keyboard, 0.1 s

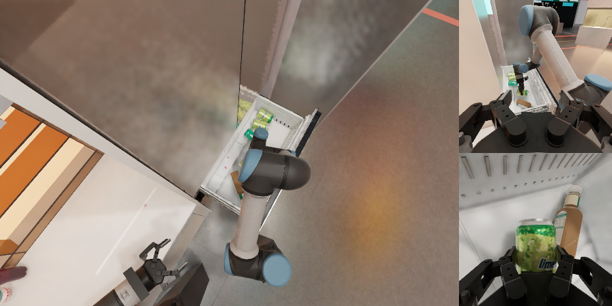R 110 1352 328, -18 89 -43, -72 -42 -56, 63. L -179 817 -90, 69 39 61, 66 -2 -75, 85. Camera 1432, 0 95 30, 100 0 0

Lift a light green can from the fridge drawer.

R> x15
